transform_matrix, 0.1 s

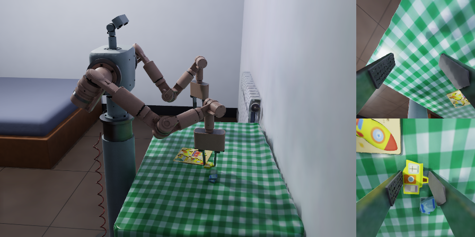R 508 -159 44, 4 12 -99, 99 -15 2, 46. L 426 427 126, 2 2 -100, 68 -73 0, 82. Camera 518 -1776 869, -10 93 -34, 99 10 0
right matrix: 0.149 0.988 0.037 0.508 0.980 -0.152 0.125 -0.159 0.129 0.018 -0.992 0.044; gripper: 0.046
left matrix: 0.729 0.684 0.019 0.426 0.684 -0.729 0.021 0.427 0.028 -0.002 -1.000 0.126; gripper: 0.082

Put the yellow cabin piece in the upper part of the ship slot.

right matrix: 0.162 0.984 0.070 0.472 0.978 -0.170 0.119 -0.061 0.129 0.049 -0.990 0.040; gripper: 0.042
left matrix: 0.729 0.684 0.021 0.426 0.684 -0.729 0.021 0.427 0.030 -0.001 -1.000 0.126
